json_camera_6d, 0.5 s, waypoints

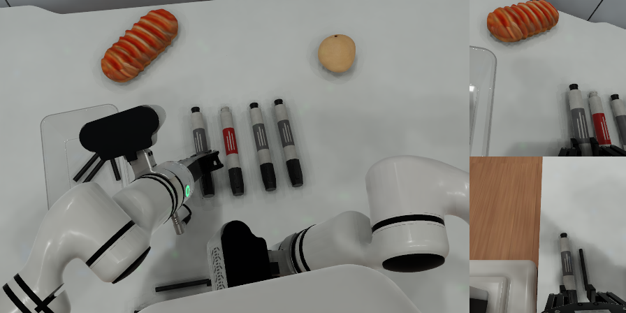R -21 179 685, -49 39 78, -15 -92 37, 31. L -49 4 800, 21 -20 96, 93 -27 -26, 18. Camera 774, 0 -37 -93
{"right": {"position": [-0.021, 0.179, 0.685], "rotation": [-0.857, -0.061, -0.512, -0.153, -0.918, 0.365], "gripper": 0.031}, "left": {"position": [-0.049, 0.004, 0.800], "rotation": [-0.310, -0.942, -0.132, 0.927, -0.268, -0.261], "gripper": 0.018}}

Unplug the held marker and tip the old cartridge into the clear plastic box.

{"right": {"position": [-0.021, 0.179, 0.685], "rotation": [-0.857, -0.061, -0.512, -0.153, -0.918, 0.365], "gripper": 0.032}, "left": {"position": [-0.048, 0.005, 0.806], "rotation": [-0.307, -0.942, -0.135, 0.928, -0.264, -0.263], "gripper": 0.033}}
